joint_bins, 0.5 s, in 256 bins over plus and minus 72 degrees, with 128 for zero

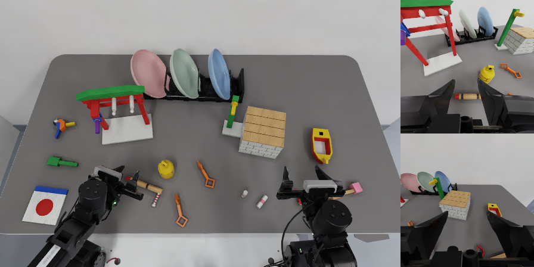R joints 4 11 22 -27 1 1, 229 -300 194, 95 2 -32, 2 -100 0, 86. L joints -24 36 18 -12 -1 -2, 248 201 120, 80 -30 -52, -35 -94 1, 48. Camera -3 -9 880, 45 -1 -89, 0 -100 1

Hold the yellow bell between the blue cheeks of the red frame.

129 129 128 128 130 128 255 115 164 155 115 137 138 142
